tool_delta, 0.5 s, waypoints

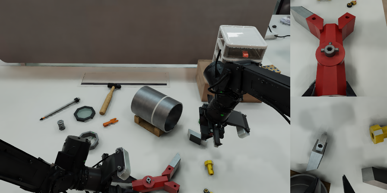R 171 528 471, -20 97 12, -11 10 -99, 27. L -32 586 335, 86 49 14, 16 0 -99, 32. Camera 606, 0 63 77, 100 0 0

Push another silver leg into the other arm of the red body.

R504473503501498561501 L498499500500499500468
